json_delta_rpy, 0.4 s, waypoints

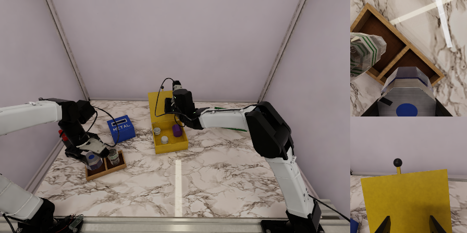R 502 19 179, 91 34 -25, 30 -93 -20, 46. L 235 330 84, -3 -12 -99, -94 35 -1, 58. Camera -163 4 643, 76 -1 -65, 0 -100 2

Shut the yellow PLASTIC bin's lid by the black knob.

{"right": {"position": {"x": 26.1, "y": 19.1, "z": 20.2}, "rotation": {"roll": -2.6, "pitch": -16.2, "yaw": 0.8}, "grip": 0.47}, "left": {"position": {"x": 0.1, "y": 0.0, "z": 0.0}, "grip": 0.18}}
